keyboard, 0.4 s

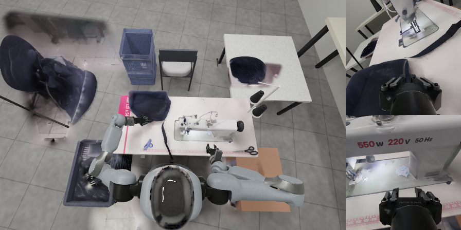R 320 1248 228, 9 75 66, 99 3 -16, 45. L -146 1302 446, 81 54 22, -9 49 -86, 13. Camera 1337, 2 94 35, 100 -2 0

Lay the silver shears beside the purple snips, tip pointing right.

R> d37 s4 k2 e9 j1 L> x13
